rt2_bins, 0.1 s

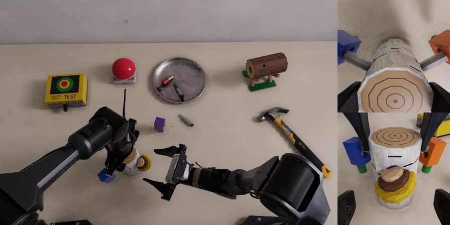R 197 48 90, 32 89 -34, 94 -34 1, 83. L 227 128 115, -1 0 -100, 93 -36 -1, 70. Camera 1 1 876, 43 0 -90, -2 -100 0

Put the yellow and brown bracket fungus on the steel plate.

0 130 133 127 128 128 128 40 128 128 128 128 128 128 128
